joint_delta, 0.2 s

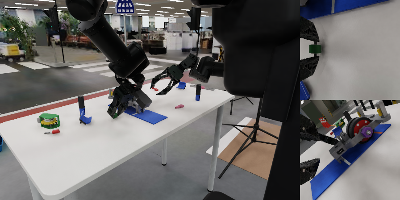R joints -5 -23 8 -97 -151 35 -63, 416 -55 110, 25 81 -53, -67 -25 -70, 40. L joints -95 30 -138 -106 -41 20 -48, 490 136 17, 50 4 -86, -8 100 1, 33. Camera -232 644 403, 65 -68 -34, -72 -70 0

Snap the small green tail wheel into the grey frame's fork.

R524470469457507513502501 L461514510476528465486467
